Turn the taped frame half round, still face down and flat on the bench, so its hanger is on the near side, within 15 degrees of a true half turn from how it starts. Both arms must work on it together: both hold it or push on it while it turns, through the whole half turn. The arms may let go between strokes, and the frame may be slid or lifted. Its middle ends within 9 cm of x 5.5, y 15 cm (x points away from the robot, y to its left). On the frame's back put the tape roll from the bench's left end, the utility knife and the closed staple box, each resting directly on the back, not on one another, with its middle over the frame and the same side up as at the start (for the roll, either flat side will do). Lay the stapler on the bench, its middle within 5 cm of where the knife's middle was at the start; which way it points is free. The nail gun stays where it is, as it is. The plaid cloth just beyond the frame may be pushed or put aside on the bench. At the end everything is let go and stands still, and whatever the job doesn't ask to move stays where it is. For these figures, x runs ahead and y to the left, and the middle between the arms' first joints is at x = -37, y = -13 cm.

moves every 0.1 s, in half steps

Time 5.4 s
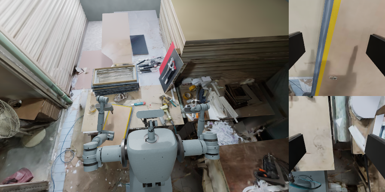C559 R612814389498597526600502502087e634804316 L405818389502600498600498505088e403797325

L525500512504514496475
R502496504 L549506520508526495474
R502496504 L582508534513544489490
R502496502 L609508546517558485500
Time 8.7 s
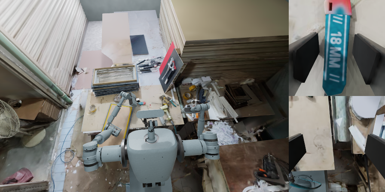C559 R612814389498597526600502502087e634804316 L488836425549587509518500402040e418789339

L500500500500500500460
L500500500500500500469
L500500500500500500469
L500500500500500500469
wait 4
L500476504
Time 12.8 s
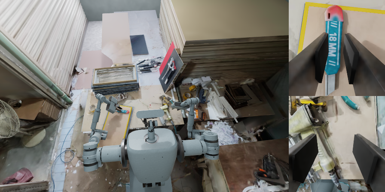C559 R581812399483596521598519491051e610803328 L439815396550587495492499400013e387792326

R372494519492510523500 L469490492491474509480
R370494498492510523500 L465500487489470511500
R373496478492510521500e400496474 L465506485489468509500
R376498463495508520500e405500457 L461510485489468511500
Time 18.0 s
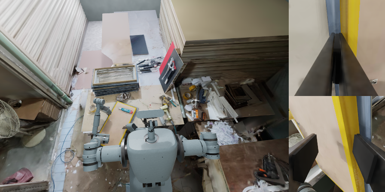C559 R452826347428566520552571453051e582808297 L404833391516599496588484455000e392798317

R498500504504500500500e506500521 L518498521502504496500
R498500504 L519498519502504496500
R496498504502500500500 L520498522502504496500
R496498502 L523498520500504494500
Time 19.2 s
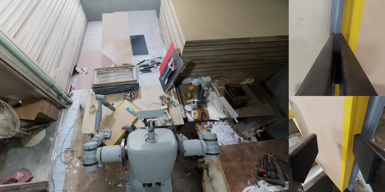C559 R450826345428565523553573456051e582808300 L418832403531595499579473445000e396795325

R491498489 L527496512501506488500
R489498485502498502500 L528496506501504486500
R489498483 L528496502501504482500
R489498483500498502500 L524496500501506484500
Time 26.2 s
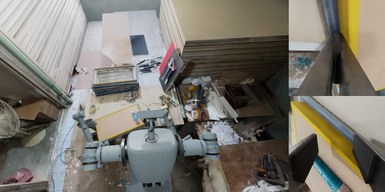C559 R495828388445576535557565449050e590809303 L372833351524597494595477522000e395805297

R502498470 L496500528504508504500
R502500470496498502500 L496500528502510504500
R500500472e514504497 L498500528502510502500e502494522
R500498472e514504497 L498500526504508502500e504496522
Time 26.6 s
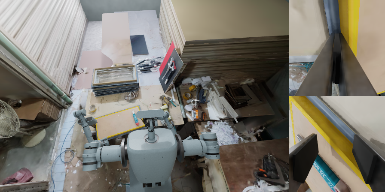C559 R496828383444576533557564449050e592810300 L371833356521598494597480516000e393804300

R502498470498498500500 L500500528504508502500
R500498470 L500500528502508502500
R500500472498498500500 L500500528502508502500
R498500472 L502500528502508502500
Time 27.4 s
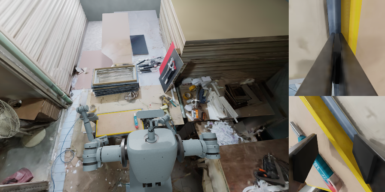C559 R497828371444578529560562449050e594811294 L371833369517599496598483505000e391802306

R494498471498498502500 L504498528502510502500
R494498471e508502495 L504498528502510502500
R496498474 L504500526504508500500
R496498474498498500500 L506500527504508500500
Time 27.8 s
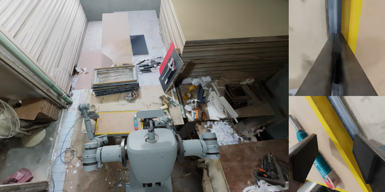C559 R497828365444578527560562449050e596811292 L371833375515599498599485499000e390800309

R492498473 L508502527502508502500
R490498471498498502500 L508500529502508502500
R492498471 L506498525502508502500
R492498471 L508500527502508502500
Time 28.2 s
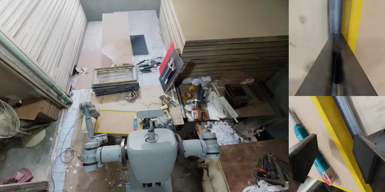C559 R496828359443578526561561450050e596811289 L372833380513599498599487493000e389799312

R492498473496498502500 L508500527502508500500
R490498473 L508500529504508500500
R490496475 L508500527502508502500
R488496473 L510500525502508502500
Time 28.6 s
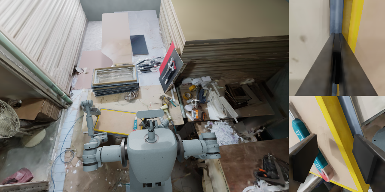C559 R494828355443578524561561450050e596811286 L374833386512599499598488488000e389798314

R488498473498498502500 L510498527504508500500
R488498473 L510498525502506500500
R488498475 L510500525502506500500
R488498477498498502500 L512500525502506500500
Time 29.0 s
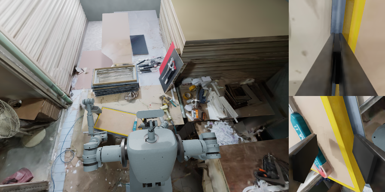C559 R492828349442578523562560450050e595811283 L376833392511599501598489482000e388796318

R486496475 L512498525502506500500
R486496475 L514500527502508500500
R484496475500498502500 L512500525502508502500
R486498477e502500498 L514498523502508502500
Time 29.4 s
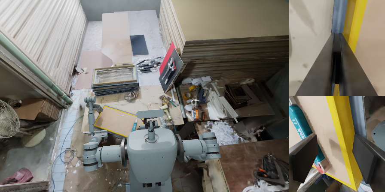C559 R489828343441578521562560450050e595811280 L378833397510599502597491476000e389794321

R486498477498498502500e502500500 L514500523502506500500
R484496479 L514500525504506500500
R484498479 L514500523502508500500
R484498477500498502500 L516500521502508500500
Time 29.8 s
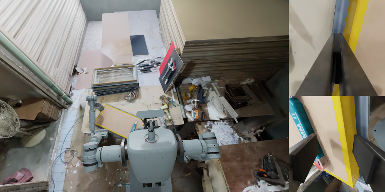C559 R486827339440578520562561451050e594810279 L381833402510599504595492470000e389793323

R484498479 L518498523504506500500
R484498479 L518498523502506500500
R484496479498498502500 L516500521502508500500
R484496479e502500502 L516500521502508500500
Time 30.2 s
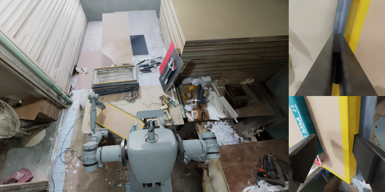C559 R483827334439577519563561451050e593810277 L384832407510599505593493465000e390792326

R483498481500498502500 L518500521502506498500
R483498481 L520498522504506498500
R485498481500498502500 L519498519504506500500e493494508
R472490478502498504500 L521500520502508500500e493492510
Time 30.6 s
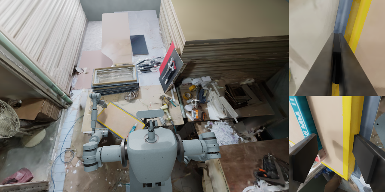C559 R480827330438577518562561451050e593810276 L388832412510599507592493460000e390791328

R478494478502498504500 L519500519502508500500
R481498481 L521500520502506500500
R483500481500498502500 L521500520502506500500
R481496481e495500508 L521498518504508500500
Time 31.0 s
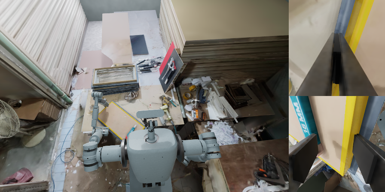C559 R476826325437576517562562452050e592809274 L392832416510599509589494455000e391789330

R481498483500498502500e497502510 L521498518504508498500
R481498487 L521500516502506498500
R475492490 L517500513502506500500
R483494491502498502500 L515500511
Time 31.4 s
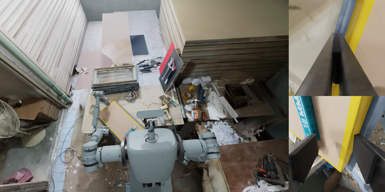C559 R472826322436575516561563452050e591809274 L396832420511599511587495451000e392789332

R492498495 L508500505
R496500498 L504500502
R513470485e504502506 L489470515
R526440470e502500500 L474442530
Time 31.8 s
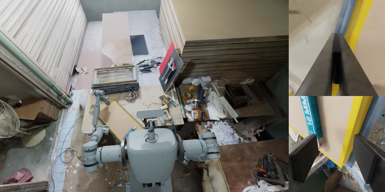C559 R474821320436575517561563453050e591809275 L396829422512599509587494450000e392787334

R515462483 L480460523e478472524
R502492498 L496488506e486490505
hold
R498500502 L502500498
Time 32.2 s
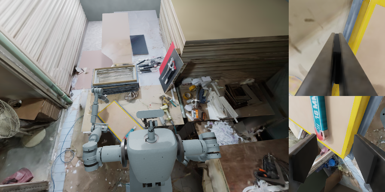C559 R474817318435574517561564453050e590809274 L394824424512599510587494451000e389783337

hold
hold
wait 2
R498494522 L502494476496492500500
R499490544500502502500 L504486452492482497500
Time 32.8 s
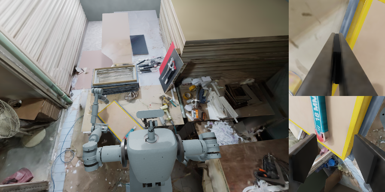C559 R474817320435574516561564453050e590809275 L395824422512599509588494453000e390784336

R496484576502506502500 L506480420486470497500
R495482596502508502500 L508478396482460497500
R494482610500508502500 L511484384480458497500
R493488616500508502500e480496585 L511488378478456494500
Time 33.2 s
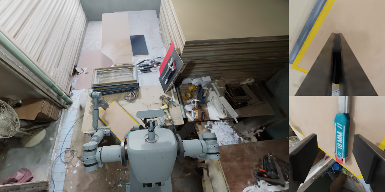C559 R473814342435573520557565450050e584809288 L396819397513599498598487485000e396792329

R493492618502508504500e489494587 L511496376478456494500
R495498622502508502500 L511502376480456497500
R495504620502508500500 L511510375480454497500
R495508616502508502500 L513514379478454494500
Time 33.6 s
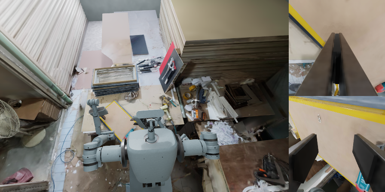C559 R472815367435572525553566447050e581807304 L398820370519597487596484522000e406800319

R494514608502506502500 L513518383480458495500
R497520596500506502500 L512522395482462497500
R499516572500506502500 L510518421486472497500
R498514548 L508514442490480497500
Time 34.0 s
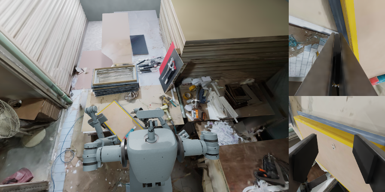C559 R471818385435571528550567445050e580805312 L400823350525595481587486547000e414805309

R498506522 L504506472496490500500
R500500506 L502502494
hold
hold
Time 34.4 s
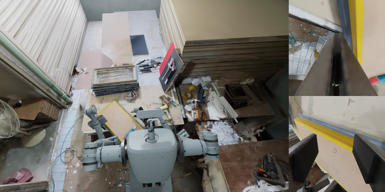C559 R471819387435571528550567445050e580804314 L400824348526595481586486549000e416806307

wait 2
R496520500 L500520504
R492542497 L501542508
R490542493500502500500 L504540506
R491532491 L508530507
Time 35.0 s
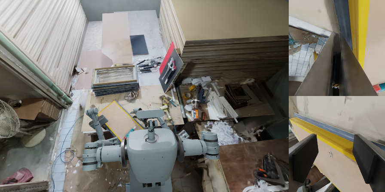C559 R469825387435570529549568445050e580805312 L401831350526595481586486550000e416807304

R489520489 L509518509
R491510489 L509508509
R491504489 L509504511
R489502489 L509504511
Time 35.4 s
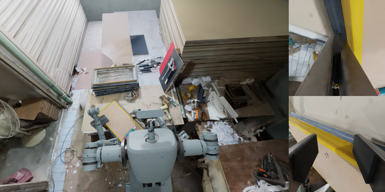C559 R468827385435570530549568446050e580805310 L403833351526595481586486550000e417807303

R493502491 L506502506
R496502496
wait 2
R498500498 L502498500
R498498496
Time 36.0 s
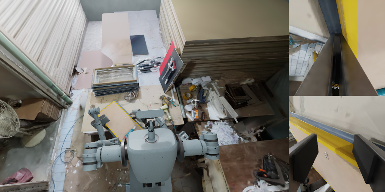C559 R467827385436570530549568446050e580805309 L403833351526595480585487550000e417807304

R500498494 L500498504502500500500
R501500492 L500498506
R501500482498498500500 L499498514506506502500
R504498472 L494500524508508503500
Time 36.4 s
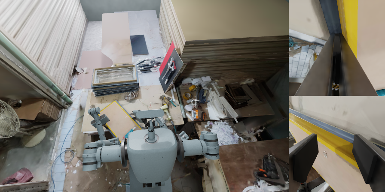C559 R468827384436571530550568446050e580806309 L403833353525595482586487549000e417807304

R504500468498498500500 L494500526508508503500
R502498472498496500500 L494498524508508503500
R502498474 L494498526506508504500
R498498472 L496500528506508504500
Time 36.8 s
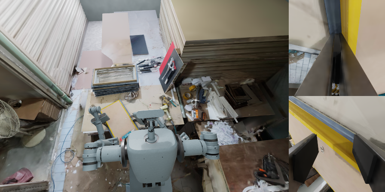C559 R469827377436572527552567447050e582807306 L401833359521597486590487543000e415806305

R496500470498498500500 L498500530508508503500
R498500474e510504499 L496500526508506503500
R494498473498498502500e510504501 L496500528506508502500
R492498475 L498500528506508500500
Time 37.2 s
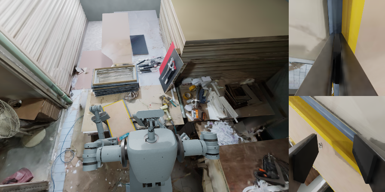C559 R469827373436572526552566447050e583807305 L401833365519598490592486537000e413806307

R481490462500494504500 L498498530506506500500
R488498471e506502498 L496500526504506502500
R488498477 L496500526506508502500
R486498477502498502500 L496500528506506502500
